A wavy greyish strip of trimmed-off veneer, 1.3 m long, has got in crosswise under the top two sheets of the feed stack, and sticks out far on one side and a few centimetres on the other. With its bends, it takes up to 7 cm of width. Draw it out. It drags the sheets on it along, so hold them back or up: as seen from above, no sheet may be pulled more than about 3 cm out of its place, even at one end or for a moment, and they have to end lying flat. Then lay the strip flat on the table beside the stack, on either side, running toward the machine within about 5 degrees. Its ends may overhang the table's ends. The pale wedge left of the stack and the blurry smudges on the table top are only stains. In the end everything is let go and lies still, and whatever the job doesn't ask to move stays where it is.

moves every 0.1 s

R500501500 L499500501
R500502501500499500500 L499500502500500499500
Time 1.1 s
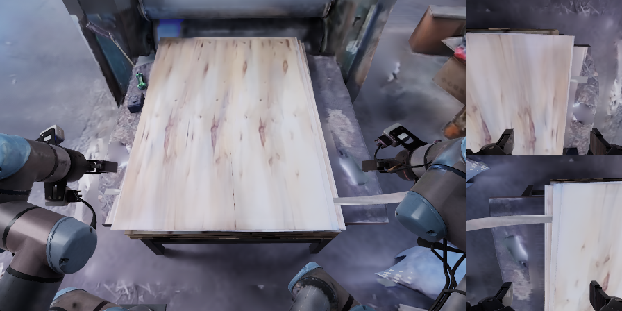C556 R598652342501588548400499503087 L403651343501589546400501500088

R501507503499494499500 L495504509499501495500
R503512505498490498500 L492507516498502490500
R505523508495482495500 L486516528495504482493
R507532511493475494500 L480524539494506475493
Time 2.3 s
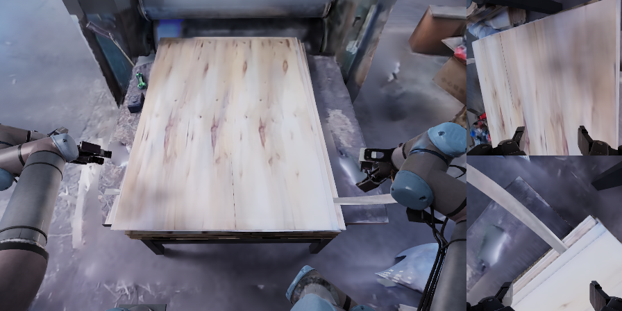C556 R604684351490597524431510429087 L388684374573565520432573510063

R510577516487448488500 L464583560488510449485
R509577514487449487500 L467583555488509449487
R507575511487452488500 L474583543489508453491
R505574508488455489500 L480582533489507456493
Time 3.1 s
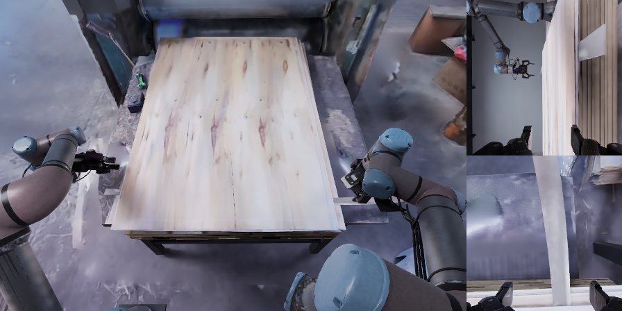C556 R607717356499600501494501400087 L377721391600506501494600501049

R500527500498492498500 L499533502498501492500
R500518500499496499500 L499522500499501496500
R500511500 L500513500
R500506500 L500507500
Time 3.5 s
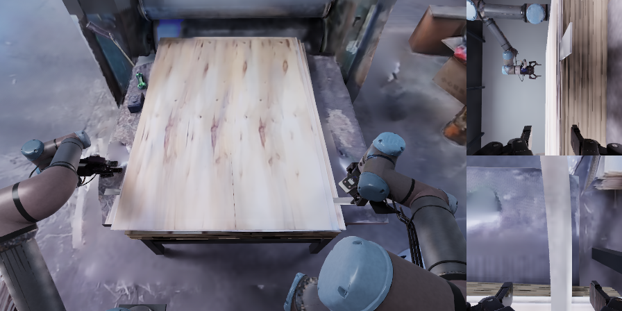C556 R607722356500600500498500400087 L377727391600501501499600500049

R499504500 L500504500
R499502500 L500502500
hold
hold
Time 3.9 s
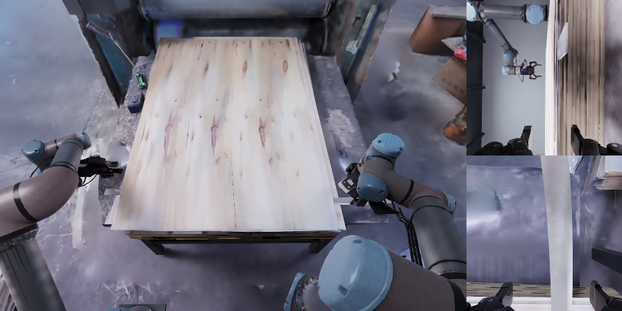C556 R607723356500600500499500400087 L377728391600500500500600500049

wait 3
R500502501 L502500500
R501504501 L504500500
R501512502 L510500500
R501519503 L516500500
R500525502 L522499500
R500529502 L527499500
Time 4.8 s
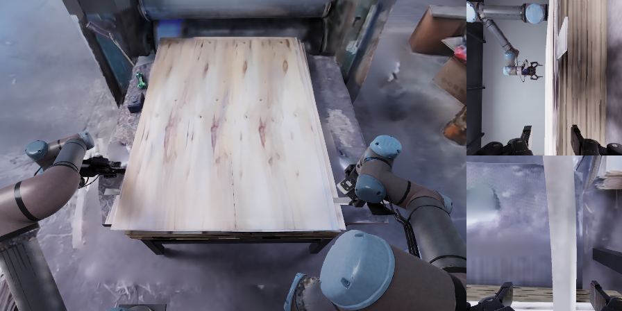C556 R607727356500600500499500400087 L380728391600500500500600500049

R500527501 L528500500
R500524500 L529500499
R500517500500500500460 L524500499500499500460
R500511500500500500460 L518499499500499500460
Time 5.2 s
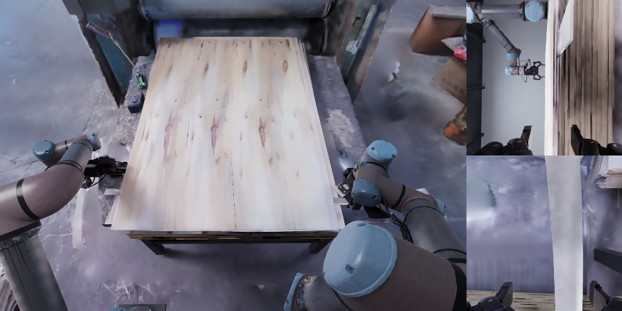C556 R607733356500600500499500400087 L386728391600500500500600500049

R500506500500500500460 L512499500500499500460
R500503500 L507499500
R500501500500500500460 L504499500500500500463
R499498499500500500460 L502498500500500500480
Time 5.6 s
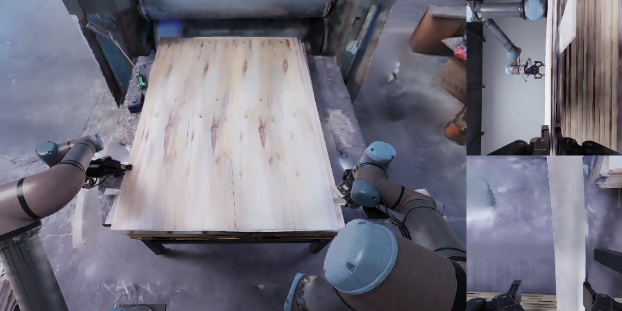C556 R607734356500600500499500400070 L389729391600500501500600499009

R499498499500500500460 L501498500500500500492
R499498499500500500460 L500498500500500500492
R499497499 L500496500500500500494
R500497499 L500495500500500500494
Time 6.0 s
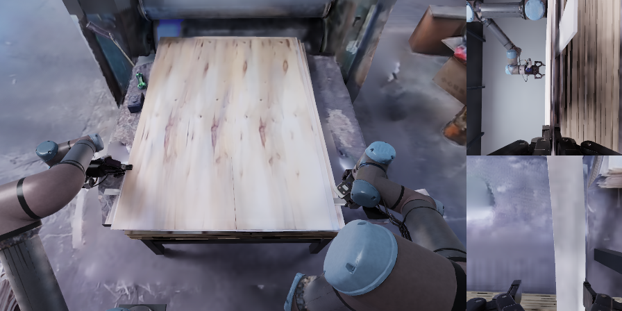C556 R607734356500600500499500400070 L389728391600500501500600499007

R500496500 L500493500500500500494
R500496500 L500493500
R501496500 L500494500
R501497501 L499496500
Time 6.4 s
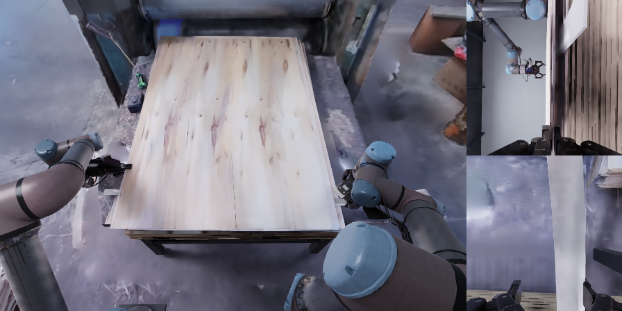C556 R606733356500600500499500400070 L390727391600500501500600499007

R501498501 L499498500
R501499501
R501499501
R501499501
R501499501
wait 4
R500500498
R500500496
R501500484
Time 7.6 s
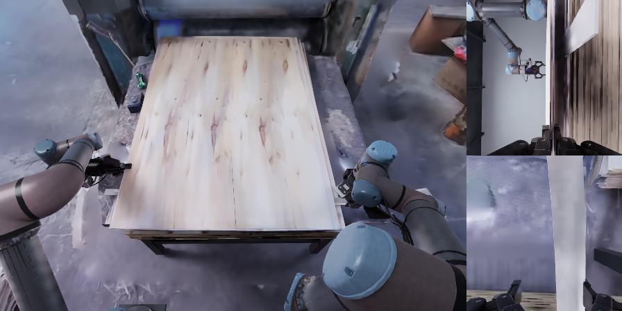C556 R607732356500600500499500400070 L389726391600500501500600500007

R502501472
R504502452
R505502437
R508502424
